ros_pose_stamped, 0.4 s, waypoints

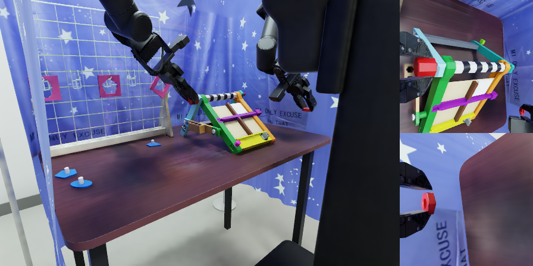R 155 -372 118, -12 -66 -74, 99 -17 -1, 35. L 358 95 174, 3 -71 -70, -100 0 -5, 32. Camera -332 594 281, 76 -59 -27, -61 -79 -1
right_pose: {position: {x: 0.1551, y: -0.3719, z: 0.1183}, orientation: {x: 0.711, y: 0.604, z: -0.278, w: 0.228}}
right_gripper: {position: 0.0355}
left_pose: {position: {x: 0.3581, y: 0.0953, z: 0.1744}, orientation: {x: 0.646, y: -0.660, z: 0.286, w: 0.257}}
left_gripper: {position: 0.0317}

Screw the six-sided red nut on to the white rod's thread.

right_pose: {position: {x: 0.2250, y: -0.3348, z: 0.1582}, orientation: {x: 0.678, y: 0.718, z: -0.034, w: 0.155}}
right_gripper: {position: 0.0000}
left_pose: {position: {x: 0.3583, y: 0.0953, z: 0.1745}, orientation: {x: 0.646, y: -0.660, z: 0.285, w: 0.256}}
left_gripper: {position: 0.0000}
